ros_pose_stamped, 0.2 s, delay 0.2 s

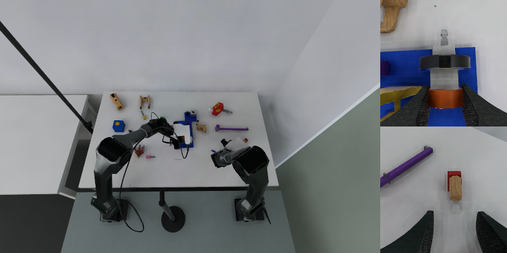R 302 -300 37, 56 -58 -59, -74 -67 -5, 45. L 340 -8 46, 14 -45 -88, -99 -7 -12, 34. Camera -120 -36 980, 50 -1 -87, 0 -100 1
right_pose: {position: {x: 0.3022, y: -0.2997, z: 0.0365}, orientation: {x: 0.810, y: -0.373, z: 0.422, w: 0.164}}
right_gripper: {position: 0.0446}
left_pose: {position: {x: 0.3396, y: -0.0078, z: 0.0462}, orientation: {x: 0.701, y: -0.671, z: 0.211, w: 0.118}}
left_gripper: {position: 0.0340}

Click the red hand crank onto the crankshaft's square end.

right_pose: {position: {x: 0.3131, y: -0.3198, z: 0.0421}, orientation: {x: 0.793, y: -0.356, z: 0.451, w: 0.204}}
right_gripper: {position: 0.0433}
left_pose: {position: {x: 0.3394, y: -0.0077, z: 0.0463}, orientation: {x: 0.701, y: -0.672, z: 0.211, w: 0.118}}
left_gripper: {position: 0.0296}
